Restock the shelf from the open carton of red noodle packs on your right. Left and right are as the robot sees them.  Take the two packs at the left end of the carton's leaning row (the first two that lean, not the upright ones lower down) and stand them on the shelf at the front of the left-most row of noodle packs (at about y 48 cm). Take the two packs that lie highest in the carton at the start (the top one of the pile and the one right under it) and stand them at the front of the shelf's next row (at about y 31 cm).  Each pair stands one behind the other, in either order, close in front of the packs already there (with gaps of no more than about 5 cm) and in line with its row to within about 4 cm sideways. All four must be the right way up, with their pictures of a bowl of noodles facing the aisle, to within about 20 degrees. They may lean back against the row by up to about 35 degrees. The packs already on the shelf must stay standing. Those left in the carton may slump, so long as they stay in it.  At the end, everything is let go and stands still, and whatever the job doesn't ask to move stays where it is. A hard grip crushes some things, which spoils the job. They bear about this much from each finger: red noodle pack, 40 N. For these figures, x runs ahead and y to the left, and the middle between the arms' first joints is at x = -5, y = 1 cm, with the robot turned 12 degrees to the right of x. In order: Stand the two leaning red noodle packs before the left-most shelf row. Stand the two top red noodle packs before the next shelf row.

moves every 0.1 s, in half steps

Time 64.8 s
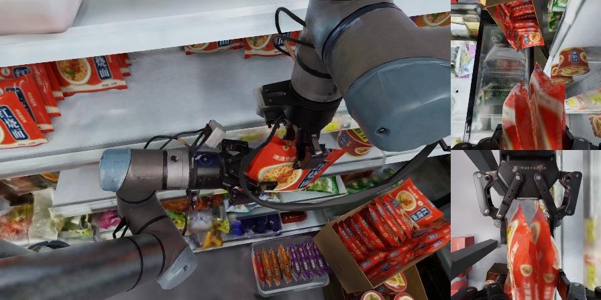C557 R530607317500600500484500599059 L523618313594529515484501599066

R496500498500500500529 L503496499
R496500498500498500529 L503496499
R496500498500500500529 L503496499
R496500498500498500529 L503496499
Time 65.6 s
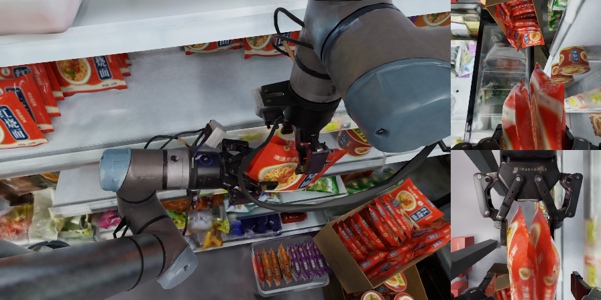C557 R530607316500600500484500599088 L523618313595529515484501599066

hold
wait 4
R508486502499500511500 L500498500
R516472504499500520500 L500494500501498498490
R528454506495500531500 L502488501501498494490
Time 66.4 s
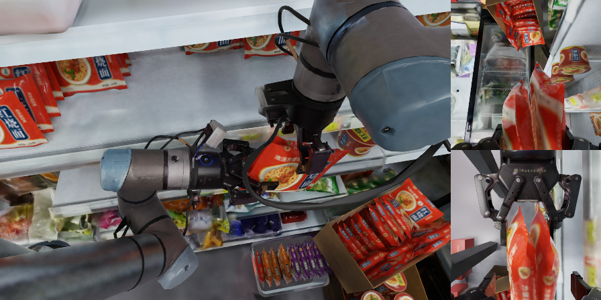C557 R530606317497600499484500599088 L523618313595529515484501599066

R537438506494500540500 L502482501501498489490
R553430510491500550500 L502476501502500483490
R566424513492500557500 L504474502504500480490
R585432516489500571500 L504468502504500475490
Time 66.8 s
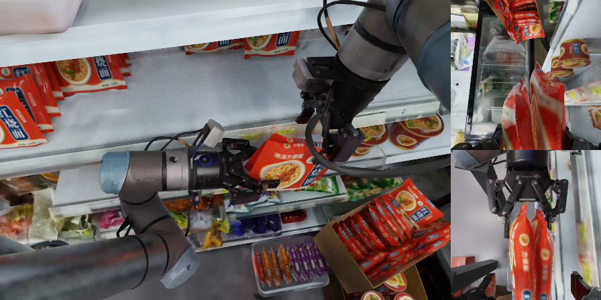C557 R536599317478597495484501599088 L524615313596523516484501599066

R602442518488500582500 L505462503506500472490
R608466519487500597500 L505458503505500469490
R609488522484502610500 L507456504505500469490
R585516518485502617500 L508456502505500469490
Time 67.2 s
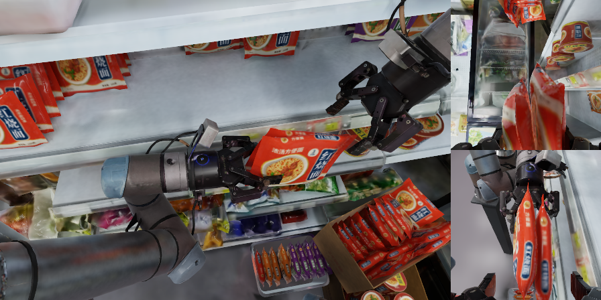C557 R548595319444582488482502598088 L525610313598510516484500599066

R561536517485504621500 L508456502505500469490
R522542510486504606500 L508458502505500469490
R491544504488506591500 L508460502504500471490
R462532498490504565500 L508464502505500473490
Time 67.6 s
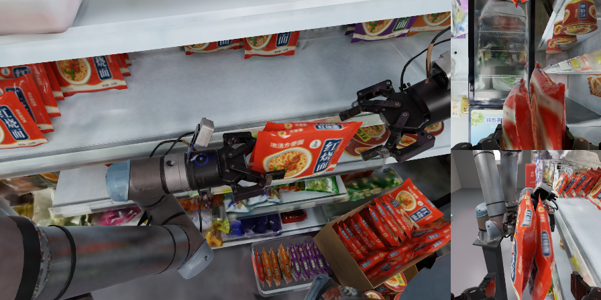C557 R553599320416552484482500598088 L526605314599499516484500599066

R442520494495504543500 L505468503503500477490
R438512492496502525500 L504476502503500481490
R440506493498502512500 L504482502503500486490
R455504494499500506500 L502488501503498490490
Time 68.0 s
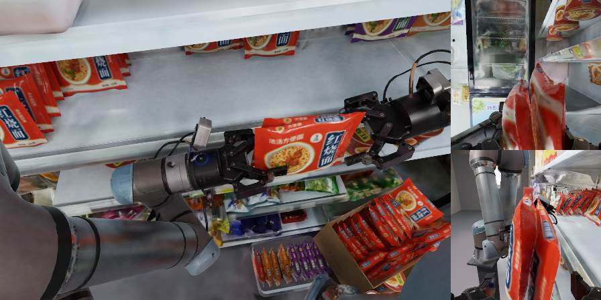C557 R546602319408536485483500599088 L526602314598489516484500599066

R471500496 L502494501501498494490
R483500498501500503460
R492500498499500502460
R496500498500500500460
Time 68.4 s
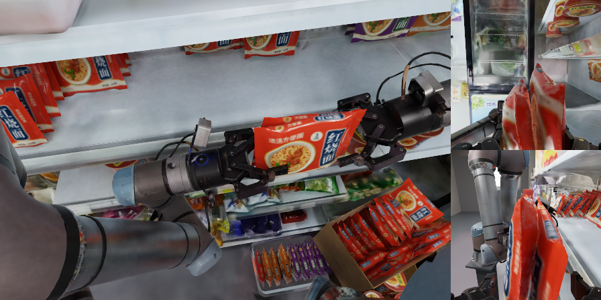C557 R543602319408535484483500599082 L526601314598487517483500599066

hold
R500498500500500500460
R502498501500500500460
R501498503500500500460
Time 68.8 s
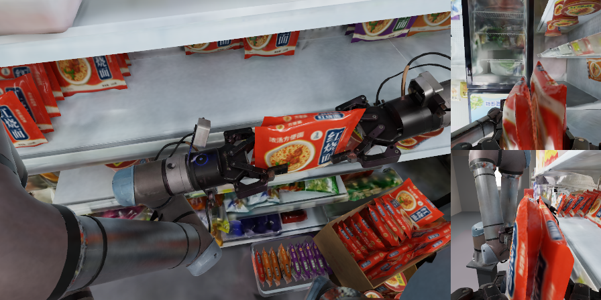C557 R543602319408535484483500599065 L526601314598486517483500598066

R501498503500502500460
R501498503500502500460
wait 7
L502502496
L502502496
L502502496
hold
hold
L502502496499502502522
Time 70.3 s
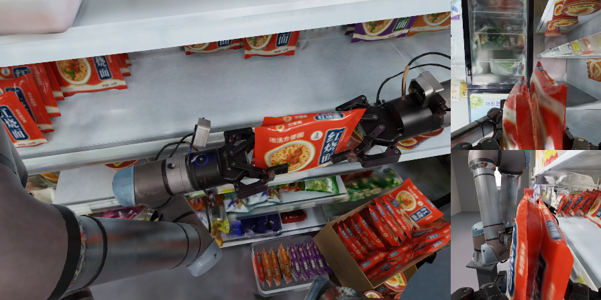C557 R543602319408536484483500599064 L526601314598486517483500598066

L502502496499502502522
L502502496499502502522
L502502496499502502522
L501502498500502500518
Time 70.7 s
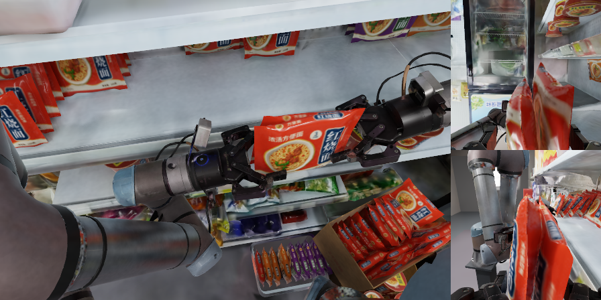C557 R543602319408535485484500599064 L527601314598487517483500599086

hold
hold
hold
hold
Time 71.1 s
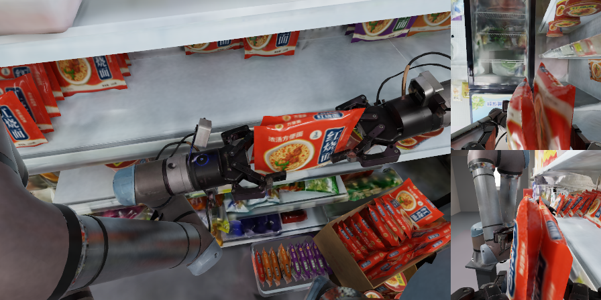C557 R543602319408535485484500599064 L527601314598487516484500599087

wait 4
L480502496
L458504493
L413510485499500506500
L371512479498500512500
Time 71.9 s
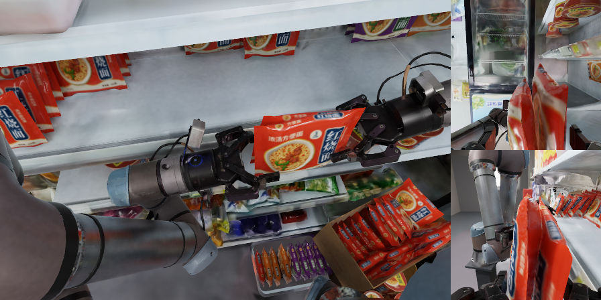C557 R543602319408535485484500599063 L524602314598487516484500599087

R489498517501502503490 L354512476496498529500
R477496535500506504490 L350510474493498544500
R445490577499514511490 L366506476490498553500
R418486615500522513490 L381504477489498558500
